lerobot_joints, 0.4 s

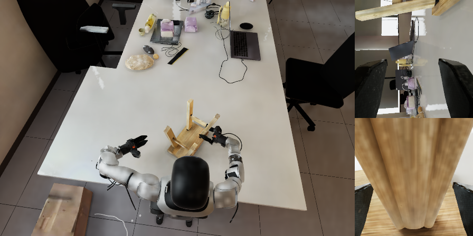R joints -35 -28 18 51 33 -4 64, 376 -86 72, 46 87 -19, 86 -49 -17, 62. L joints -45 79 -96 35 42 -47 74, 277 219 115, 61 -79 -10, -10 5 -99, 39. Camera -146 40 1057, 52 3 -86, 9 -100 3
{"right_j1.pos": -34.6, "right_j2.pos": -28.2, "right_j3.pos": 18.2, "right_j4.pos": 50.5, "right_j5.pos": 32.7, "right_j6.pos": -3.7, "right_j7.pos": 63.8, "right_grip.pos": 79, "left_j1.pos": -44.7, "left_j2.pos": 78.8, "left_j3.pos": -95.8, "left_j4.pos": 34.7, "left_j5.pos": 41.7, "left_j6.pos": -47.4, "left_j7.pos": 73.5, "left_grip.pos": 50}

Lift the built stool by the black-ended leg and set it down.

{"right_j1.pos": -34.6, "right_j2.pos": -28.2, "right_j3.pos": 18.3, "right_j4.pos": 50.3, "right_j5.pos": 32.6, "right_j6.pos": -3.8, "right_j7.pos": 63.8, "right_grip.pos": 28, "left_j1.pos": -44.7, "left_j2.pos": 78.8, "left_j3.pos": -95.8, "left_j4.pos": 34.7, "left_j5.pos": 41.7, "left_j6.pos": -47.4, "left_j7.pos": 73.5, "left_grip.pos": 52}
